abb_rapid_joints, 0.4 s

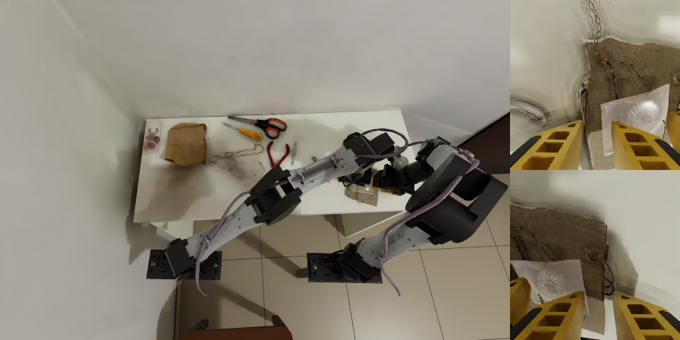R joints -37 107 62 -53 -13 -23, 250 -371 16, 4 26 -97, -25 -93 -26, 23. L joints -61 159 151 -66 5 -45, 274 -285 16, 6 -28 -96, -28 -92 25, 23. Camera -40 38 839, 38 0 -92, 2 -100 1
T_ROB_R: MoveAbsJ [-37.3,107.1,62.3,-52.6,-12.8,-23.1], vmax, fine, tool0;
T_ROB_R: g_MoveTo 22.8;
T_ROB_L: MoveAbsJ [-60.6,159.1,150.9,-66.0,5.4,-45.3], vmax, fine, tool0;
T_ROB_L: g_MoveTo 23.4;

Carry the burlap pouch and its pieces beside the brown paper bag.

T_ROB_R: MoveAbsJ [-37.2,106.9,62.5,-52.5,-13.3,-23.0], vmax, fine, tool0;
T_ROB_R: g_MoveTo 22.3;
T_ROB_L: MoveAbsJ [-60.6,159.1,150.9,-66.1,5.4,-45.3], vmax, fine, tool0;
T_ROB_L: g_MoveTo 22.8;
